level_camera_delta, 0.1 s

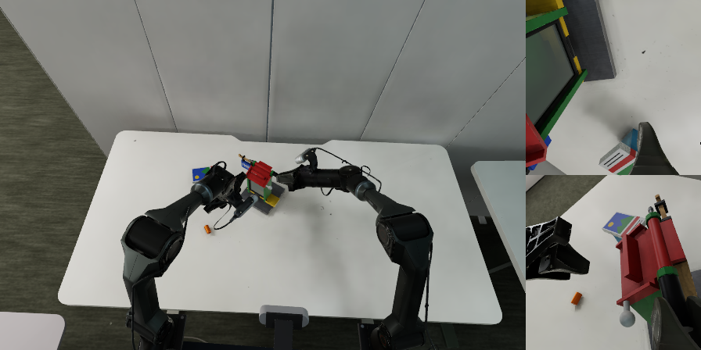R 83 860 527, -84 46 28, 50 48 72, 14. L -92 904 474, 0 96 27, -70 19 -68, 37. Camera 1042, 2 85 53, 100 -3 0

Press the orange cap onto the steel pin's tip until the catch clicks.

R500500500500500500486 L473528481499511510501
